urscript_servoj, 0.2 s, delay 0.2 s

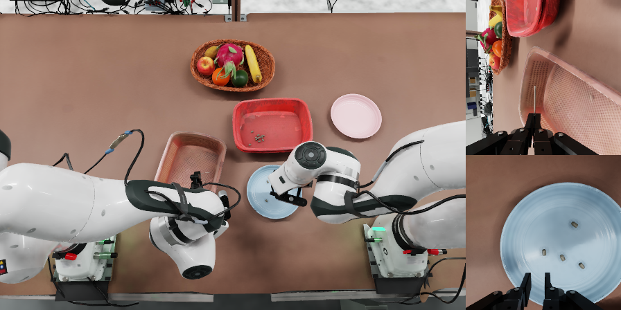R joints 10 -2 56 -157 -7 156 -91, 167 -172 68, 5 -3 -100, 28 96 -1, 21. L joints -78 6 -15 -146 67 115 -61, 179 139 137, 82 8 -57, -57 -6 -82, 4. Camera -89 23 1049, 35 0 -94, -1 -100 0
servoj([0.1661, -0.0264, 0.9846, -2.7440, -0.1177, 2.7266, -1.5885]) # right
rq_move(195) # right
servoj([-1.3563, 0.1045, -0.2566, -2.5538, 1.1648, 2.0021, -1.0678]) # left
rq_move(243) # left

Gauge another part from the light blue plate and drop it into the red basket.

servoj([0.1821, 0.1371, 0.9156, -2.7037, -0.3364, 2.7678, -1.4174]) # right
rq_move(255) # left
